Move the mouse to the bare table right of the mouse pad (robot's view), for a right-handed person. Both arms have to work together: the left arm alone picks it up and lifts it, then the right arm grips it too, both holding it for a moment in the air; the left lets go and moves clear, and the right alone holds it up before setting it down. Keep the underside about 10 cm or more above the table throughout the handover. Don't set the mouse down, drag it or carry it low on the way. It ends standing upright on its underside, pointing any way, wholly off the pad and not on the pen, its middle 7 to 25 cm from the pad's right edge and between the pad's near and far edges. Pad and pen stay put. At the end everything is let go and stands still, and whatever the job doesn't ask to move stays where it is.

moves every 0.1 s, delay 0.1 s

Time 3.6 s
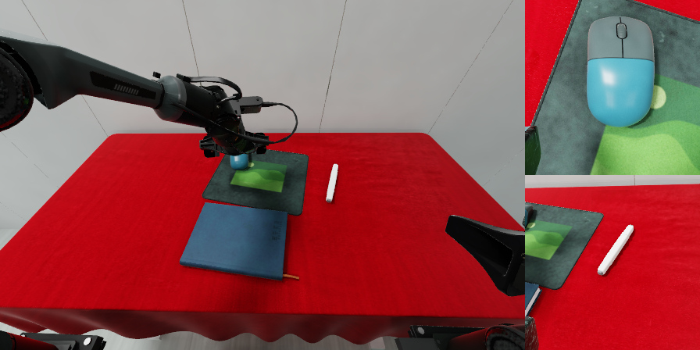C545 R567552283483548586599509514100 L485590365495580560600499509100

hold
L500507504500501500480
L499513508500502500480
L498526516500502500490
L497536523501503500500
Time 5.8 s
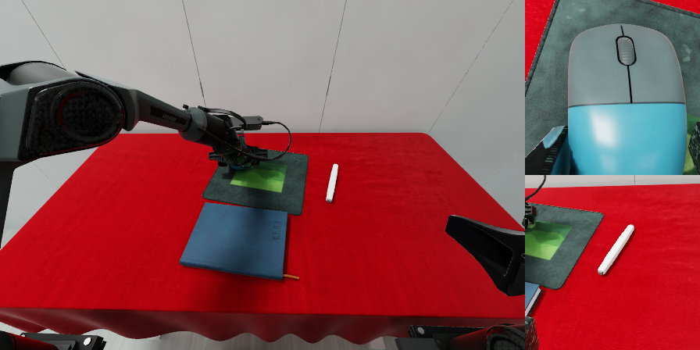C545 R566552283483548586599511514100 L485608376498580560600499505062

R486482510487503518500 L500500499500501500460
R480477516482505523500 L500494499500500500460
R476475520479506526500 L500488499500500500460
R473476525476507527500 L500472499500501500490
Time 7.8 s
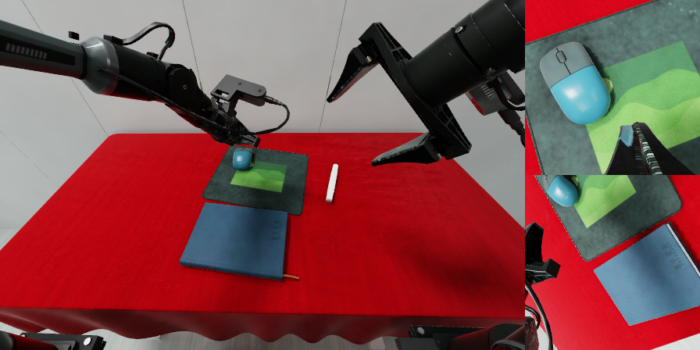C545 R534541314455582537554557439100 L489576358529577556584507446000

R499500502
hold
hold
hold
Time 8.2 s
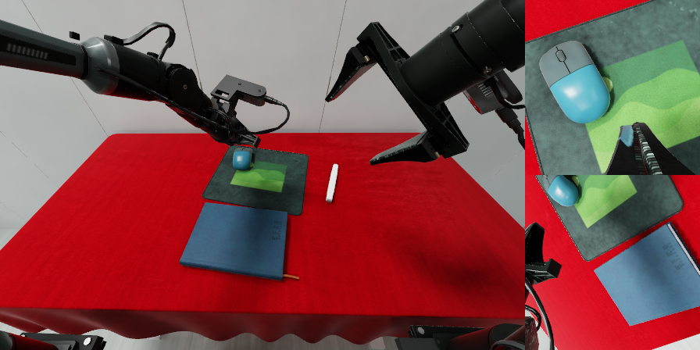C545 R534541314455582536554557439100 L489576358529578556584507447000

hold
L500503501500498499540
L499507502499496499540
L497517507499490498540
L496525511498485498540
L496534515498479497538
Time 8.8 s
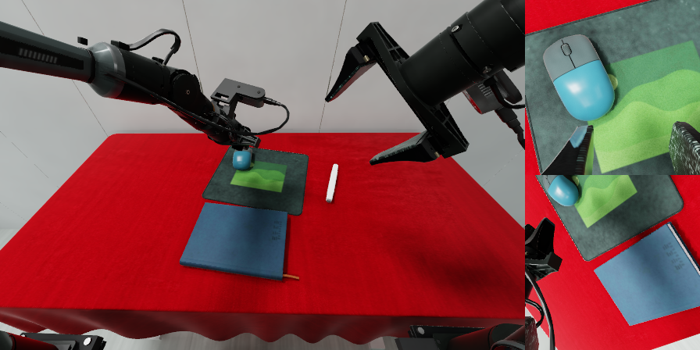C545 R534541314455582536554557439100 L487580360524578557590504456059

L497539517497476496522
L499538521498474495507
L500536523498473495500
L502534524499480495500
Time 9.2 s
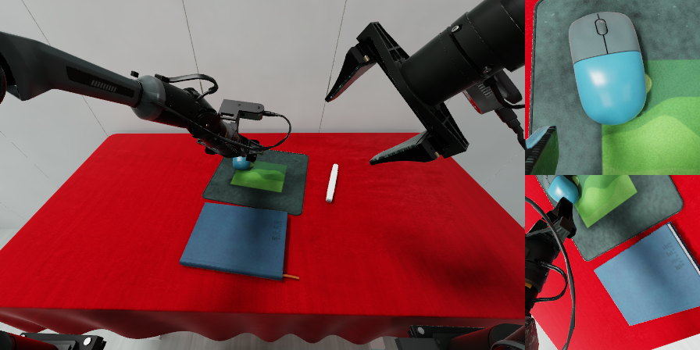C545 R534541314455582536554557439100 L486593365511580559598502480081

L501534524499487497500
L501530521500494499500
L501524519
L501515515
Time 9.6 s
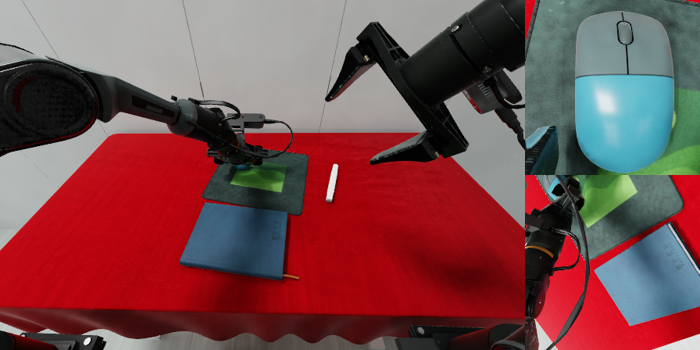C545 R534541314455582536554557439100 L487606373503581559600499495081

L501509512
L501503507
L502500504
L501499502
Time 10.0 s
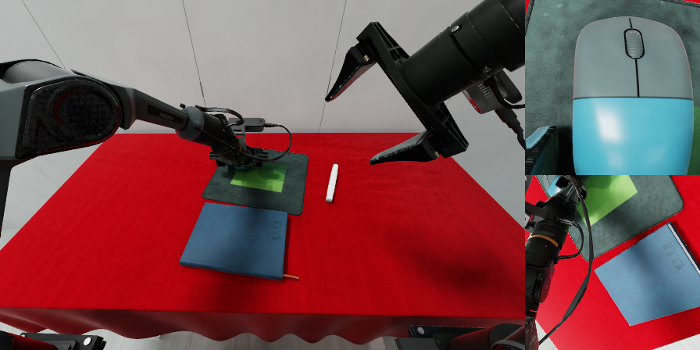C545 R534541314455582536554557439100 L487609375503581559600499496081

L501498502
L501498501
L501498501
hold
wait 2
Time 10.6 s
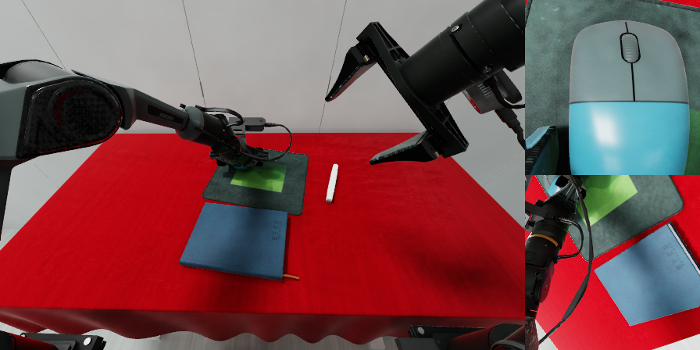C545 R534541314455582536554557439100 L487608375504580559600499495081

hold
hold
L500500500500500500460
L500500500500500500460
L500500500500500500460
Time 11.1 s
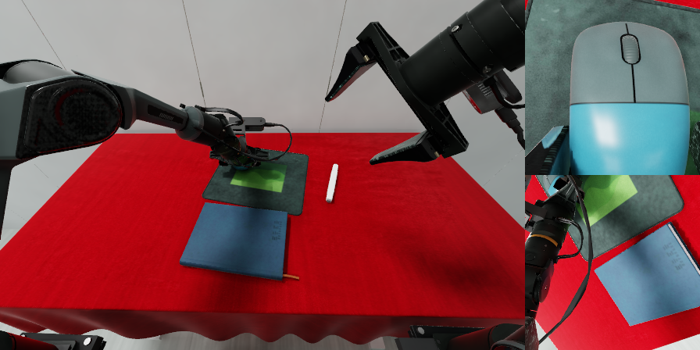C545 R534541314455582536554557439100 L487608376504580559600499495056

L500500500500500500460
L500500500500500500460
L500500500500500500460
hold
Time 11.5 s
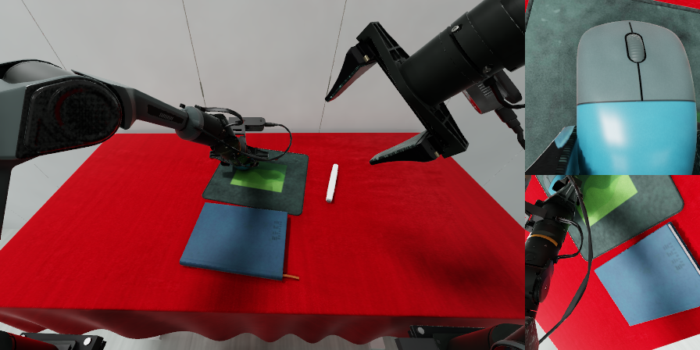C545 R534541314455582536554557439100 L487608376504580559600499495057

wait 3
L500495500
L500490500
L500475500500501500490
L500461500
L501449498501506501490
L502443496502511501490
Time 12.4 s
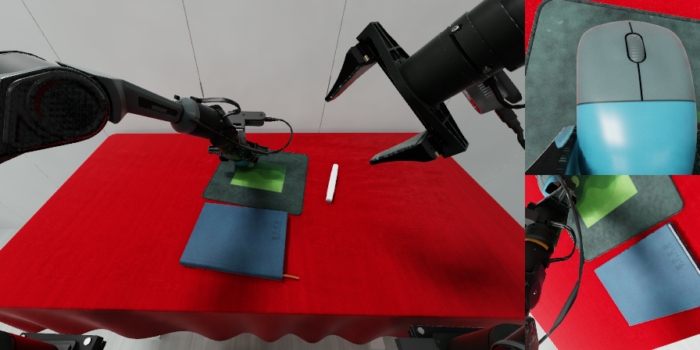C545 R534541314455582536554557439100 L487602375505581559600499493057

L504444488503520502490
L505447481504526503490
L507457469504531503490
L509466460504533504490
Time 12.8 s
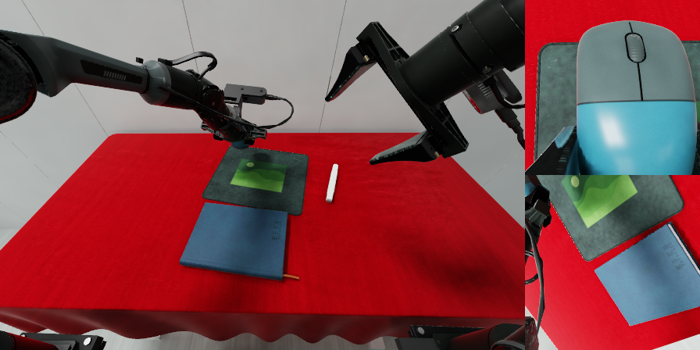C545 R534541314455582536554557439100 L488582370518579559594503467057

L511476453505534504490
L513481451506534503490
R497501502498501501500 L513487450506533502490
R494502505496502501500 L513491450506533502490
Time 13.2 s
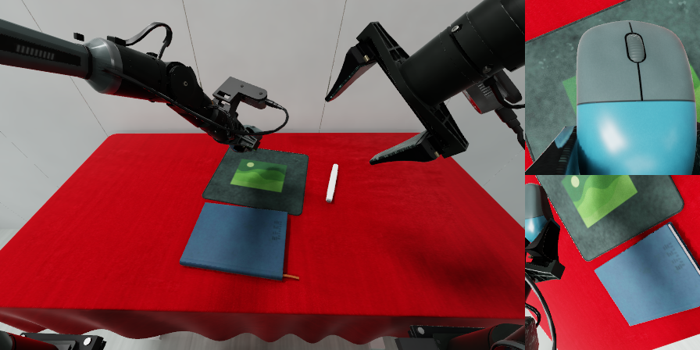C545 R534541314455582536554557439100 L490576353537578550574508433057

R486507510491505503500 L513494449506533502490
R479511515486508505500 L513495448506533502490
R471516519481511506500 L512496450505531502490
R466519520478513507500 L511497453504529502490
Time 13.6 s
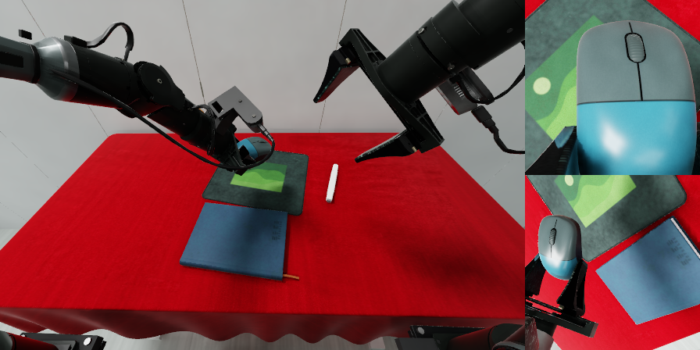C545 R528544319455585529549550429100 L492575338551576540545515412057

R463523519476515507500 L510497464502521501490
R463526517476515506500 L509498472501515500490
R466526513478514504500 L507498483500508499490
R470524510480512503500 L505498490499504499490
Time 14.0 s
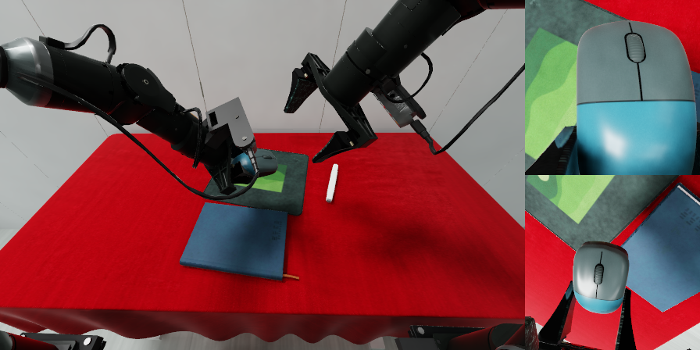C545 R518552326454587517535535413100 L494575329556576532528519406057

R478517505485509503500 L504498493
R485511501489507502500 L504498494
R492505498493504501500 L504498494
R496501497495502501500 L504498494
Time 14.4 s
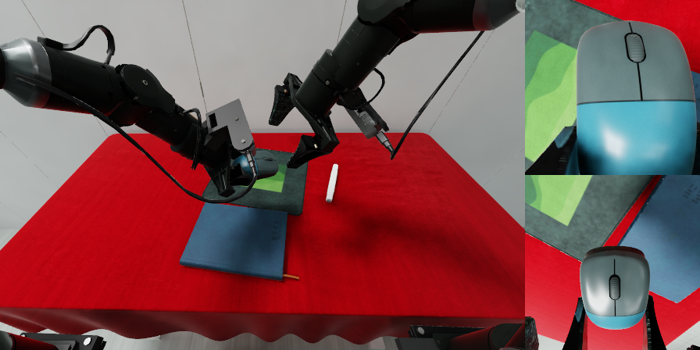C545 R511558330454588508526523406100 L494574329557576531526519405057

R498500496497501501500 L504498495
R499500495497500501500 L503498497
R500500495497500501500
R500500495497500501500
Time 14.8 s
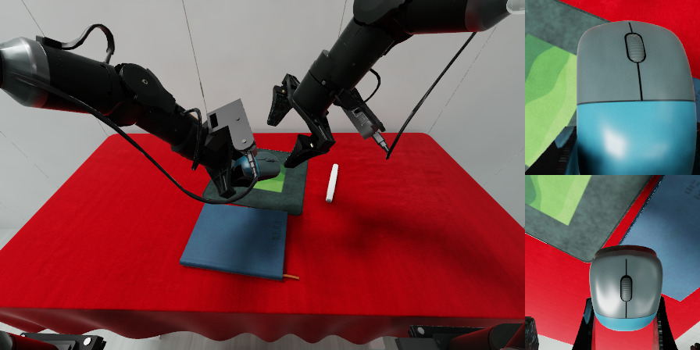C545 R510558330453588508525522406100 L495574327558576530525518405057

R500500496
R501500497
R501501498
hold
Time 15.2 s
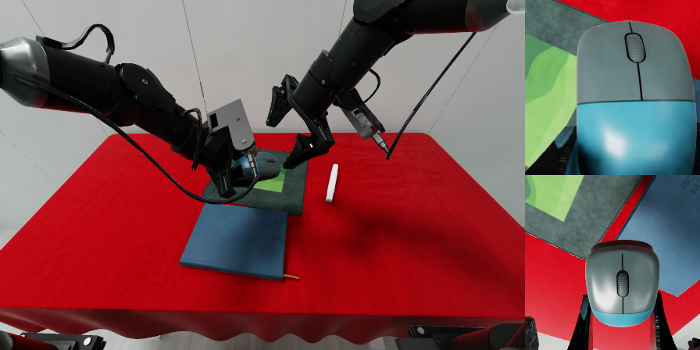C545 R510558329452588507525521405100 L495574327558576530525518405057

hold
hold
R498506501500500499481
R495511502500500499481
R489524503500499499490
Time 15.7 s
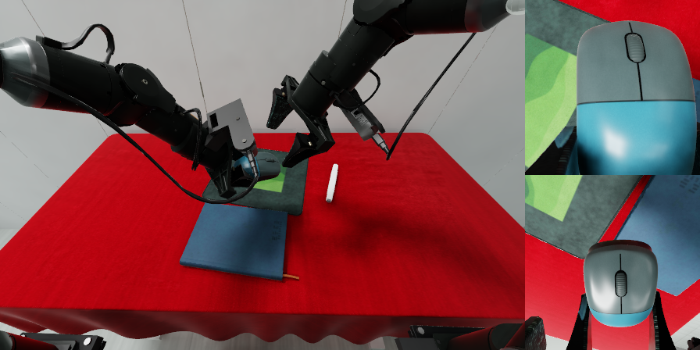C545 R510559329453588506525520405082 L495574327558576530526518405057

R484534505
R483534506501498500500
R484530506
R488520505
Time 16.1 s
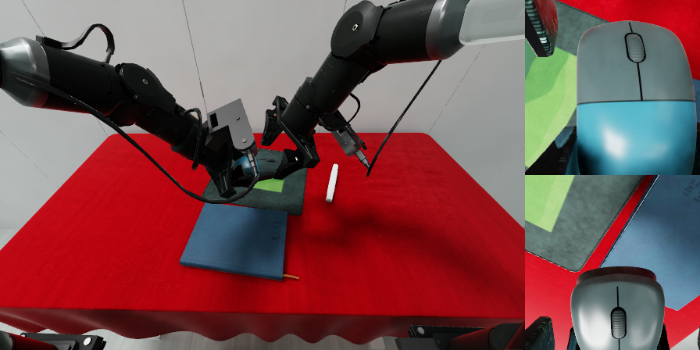C545 R506569329454589504526518405081 L495574327558576530526518405057

R491514504
R494507503
R496503502
R497501501
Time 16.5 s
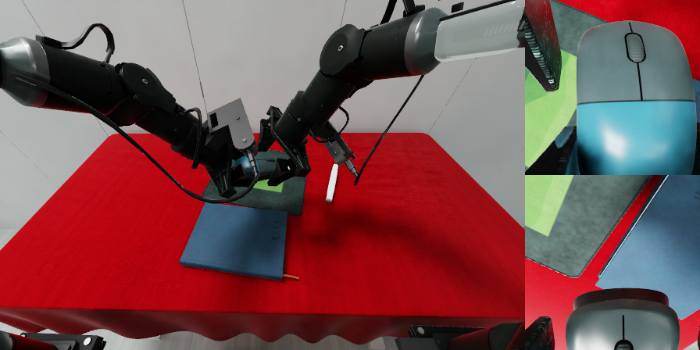C545 R504573330453588504527518405081 L495574327558576530526518405057

R497501501
R498501501
R498501502
R498501501
hold
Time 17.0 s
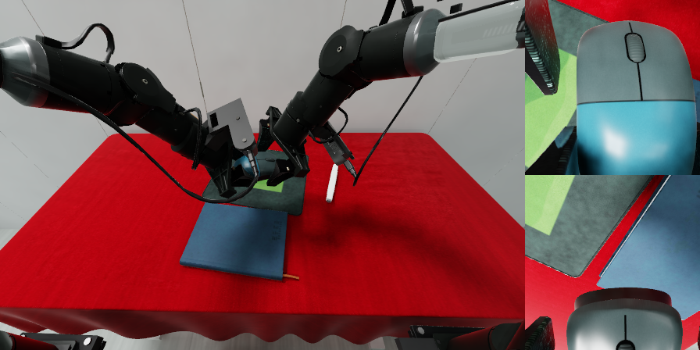C545 R503573330453588505527519406081 L495574327558576530526518405057

hold
hold
R501500500500500500460
R501500500499500500460
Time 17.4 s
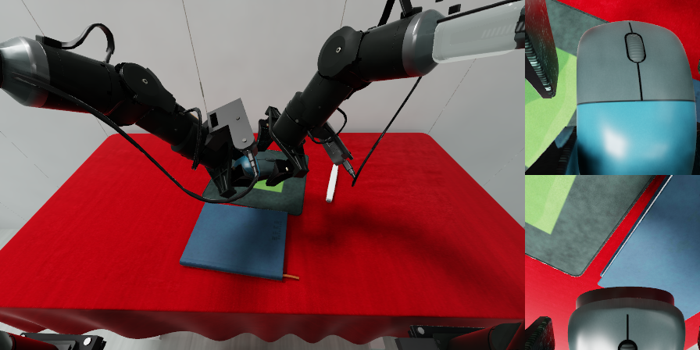C545 R503573330453588505527520406074 L495574327558576530526518405057

R500500500500500500460
R500500500500500500460
R500500500499500500460
R500500500499500500460
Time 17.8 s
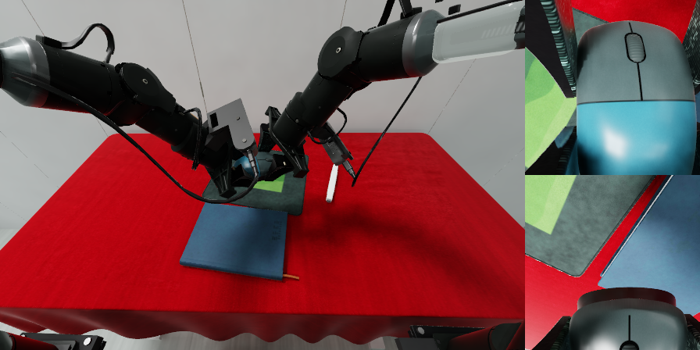C545 R503573330453588505527520406057 L495574327558576530525518405057

hold
hold
hold
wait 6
L500500500500500500527
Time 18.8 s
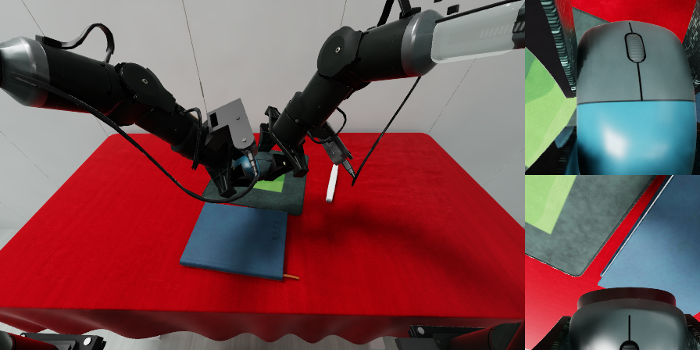C545 R503573330453588505527520406057 L495574327558576530526517405057

L499500500500500500527
L495495498500500500523
R501498501 L490491495500501500505
R501497501 L474481489
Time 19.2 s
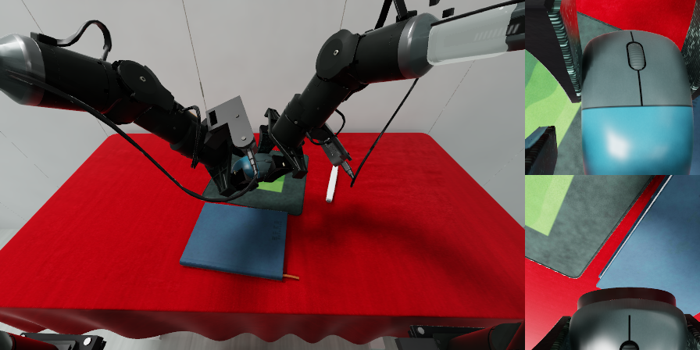C545 R503574330453588504527519406057 L495571328559575531526519405083

R501497500 L460475484
R500497500 L447476480498501502516
R500497500 L441479479497501503516
R500498500 L440485480497501503509
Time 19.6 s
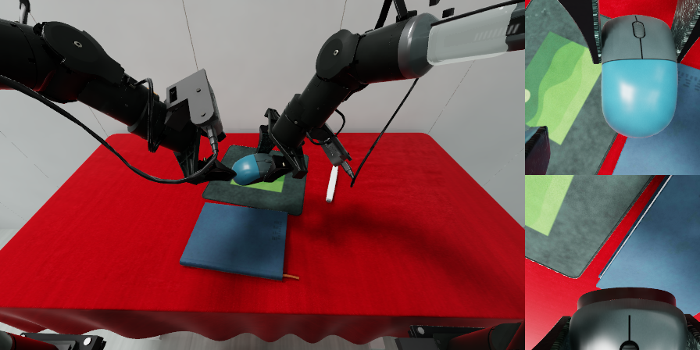C545 R503574330453588504527519406057 L480560324559573533527520406097

R500498500 L442489482497502503500
R500498500 L456495485497502502500
R500498501 L469499487497502501500
L485503490497502500500
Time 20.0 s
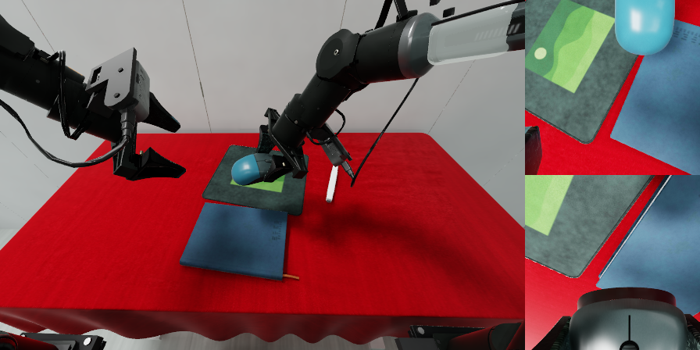C545 R503574330453588504527519406057 L464554321558575533527521406098

L494505493497501500500
L498506494497501500500
L498506495497500500500
L498506495497500500500
